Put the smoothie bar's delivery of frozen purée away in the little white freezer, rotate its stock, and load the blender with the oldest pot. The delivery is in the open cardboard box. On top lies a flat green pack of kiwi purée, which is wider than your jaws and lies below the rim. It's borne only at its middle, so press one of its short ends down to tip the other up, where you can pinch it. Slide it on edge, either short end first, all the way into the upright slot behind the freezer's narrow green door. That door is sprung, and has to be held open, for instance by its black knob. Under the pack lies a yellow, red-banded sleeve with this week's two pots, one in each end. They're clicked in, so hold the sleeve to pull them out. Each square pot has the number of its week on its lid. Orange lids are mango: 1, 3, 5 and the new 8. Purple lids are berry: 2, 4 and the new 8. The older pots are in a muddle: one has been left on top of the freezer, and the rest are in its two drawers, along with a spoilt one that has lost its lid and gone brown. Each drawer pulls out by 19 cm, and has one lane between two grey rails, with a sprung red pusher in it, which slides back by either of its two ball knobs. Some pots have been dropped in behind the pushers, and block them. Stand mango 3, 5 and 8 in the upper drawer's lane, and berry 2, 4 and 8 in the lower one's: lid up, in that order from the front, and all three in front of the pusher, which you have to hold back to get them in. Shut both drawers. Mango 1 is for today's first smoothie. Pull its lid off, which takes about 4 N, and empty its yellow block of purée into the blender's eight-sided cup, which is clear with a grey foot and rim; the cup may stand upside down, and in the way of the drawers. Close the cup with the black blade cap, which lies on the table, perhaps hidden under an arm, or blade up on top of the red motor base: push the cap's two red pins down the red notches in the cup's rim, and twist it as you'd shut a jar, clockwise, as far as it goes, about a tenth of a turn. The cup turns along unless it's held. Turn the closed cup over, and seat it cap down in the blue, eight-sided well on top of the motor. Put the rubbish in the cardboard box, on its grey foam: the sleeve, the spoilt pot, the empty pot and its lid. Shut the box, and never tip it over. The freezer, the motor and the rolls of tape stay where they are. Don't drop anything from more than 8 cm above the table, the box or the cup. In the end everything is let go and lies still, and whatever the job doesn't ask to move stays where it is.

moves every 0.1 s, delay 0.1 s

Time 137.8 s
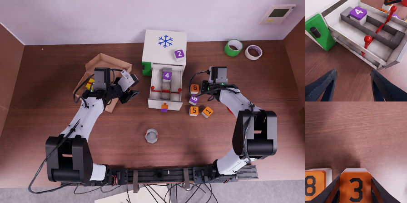C569 R575717355507586550599499488040 L482691341567561542554498416048

R499516497497498501490
R499516497497498502490
R499514496497498501490
R499508498
R499502500
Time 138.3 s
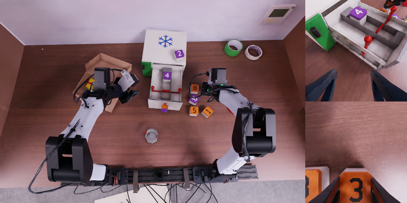C569 R575721354506587548599500489040 L482691341567561542554498416048

hold
hold
hold
R500500501500501500521
R500500501500501500521
